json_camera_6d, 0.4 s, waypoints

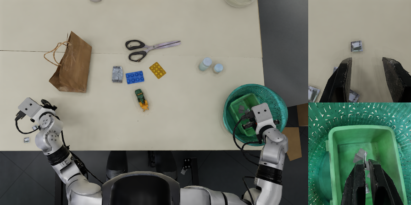R 356 39 782, -8 -49 87, 93 -36 -12, 3. L -433 11 798, -62 -39 68, 64 -75 15, 36. Camera 855, 6 -17 -98
{"right": {"position": [0.356, 0.039, 0.782], "rotation": [-0.371, -0.793, -0.483, 0.926, -0.359, -0.120], "gripper": 0.003}, "left": {"position": [-0.433, 0.011, 0.798], "rotation": [-0.453, -0.528, -0.719, 0.639, -0.754, 0.151], "gripper": 0.036}}

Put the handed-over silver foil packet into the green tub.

{"right": {"position": [0.360, 0.043, 0.783], "rotation": [-0.377, -0.807, -0.455, 0.924, -0.359, -0.129], "gripper": 0.000}, "left": {"position": [-0.447, 0.015, 0.800], "rotation": [-0.472, -0.523, -0.710, 0.604, -0.778, 0.173], "gripper": 0.036}}
